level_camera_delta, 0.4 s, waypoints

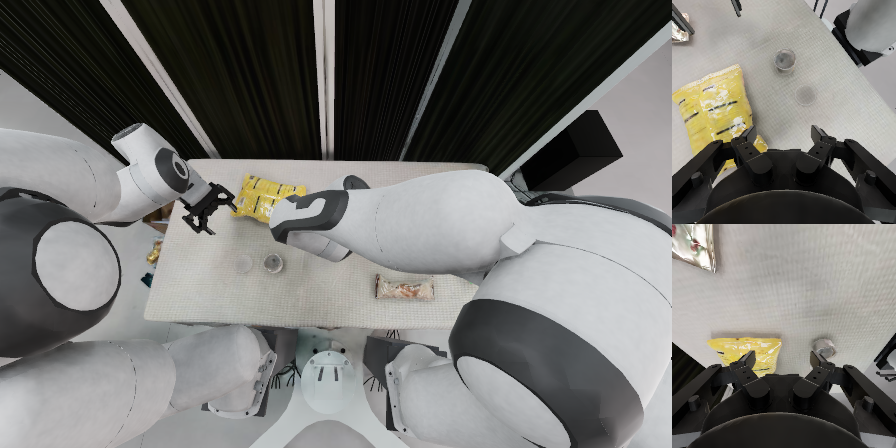R -95 746 283, -44 89 9, -19 0 -98, 85. L -333 734 299, 27 94 -21, -59 -2 -81, 85. Camera 849, 1 93 37, 100 -1 0

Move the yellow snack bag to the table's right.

R512506576496505486500 L480515592501473500501
